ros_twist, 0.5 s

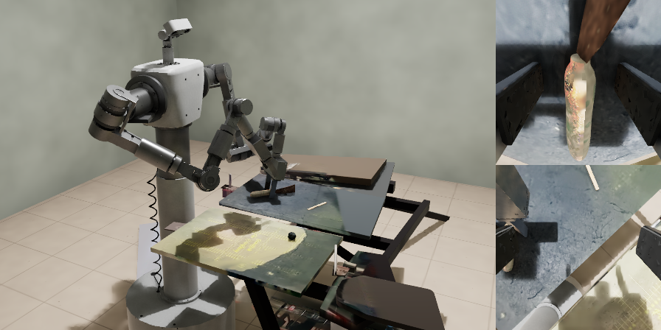R 409 70 191, 40 31 -87, 62 -79 0, 94. L 355 225 17, -13 -11 -99, 63 -78 1, 55. Camera 956 -1672 876, -33 88 -34, 94 35 0

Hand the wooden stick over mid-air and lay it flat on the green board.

right_twist: {linear: {x: 0.000, y: 0.000, z: 0.000}, angular: {x: 0.00, y: 0.00, z: 0.00}}
right_gripper: {position: 0.094}
left_twist: {linear: {x: -0.001, y: 0.005, z: 0.040}, angular: {x: 0.02, y: 0.01, z: 0.00}}
left_gripper: {position: 0.094}
